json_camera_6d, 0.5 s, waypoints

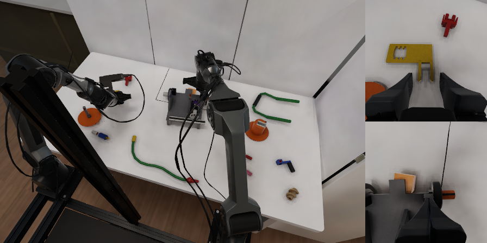R 87 -132 966, 5 34 94, 98 14 -10, 0. L -304 -101 988, -11 -10 99, 98 -15 10, 45. Camera 799, 0 -57 -82
{"right": {"position": [0.087, -0.132, 0.966], "rotation": [0.165, -0.932, 0.323, 0.985, 0.139, -0.103], "gripper": 0.000}, "left": {"position": [-0.304, -0.101, 0.988], "rotation": [-0.136, -0.984, -0.114, 0.984, -0.147, 0.099], "gripper": 0.045}}

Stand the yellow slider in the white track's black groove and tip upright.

{"right": {"position": [0.086, -0.128, 0.969], "rotation": [0.156, -0.929, 0.337, 0.986, 0.130, -0.099], "gripper": 0.000}, "left": {"position": [-0.308, -0.103, 1.017], "rotation": [-0.135, -0.985, -0.110, 0.984, -0.147, 0.102], "gripper": 0.045}}
